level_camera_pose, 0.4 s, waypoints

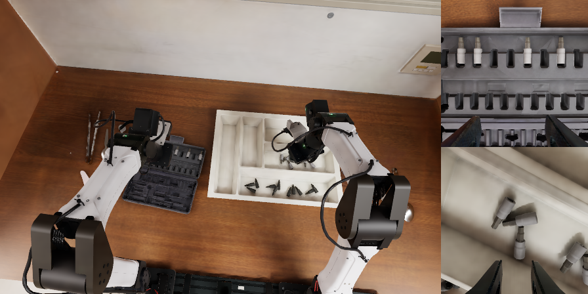R 262 782 329, -12 99 4, 92 10 37, 23. L -174 735 318, 6 94 33, 98 1 -19, 47. Camera 845, 2 90 43, 100 -2 0
R566696332488599504592510537023 L457684330506594533598501481047

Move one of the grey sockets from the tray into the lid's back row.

R565707332489599496593512535022 L457684330506594533598500481046
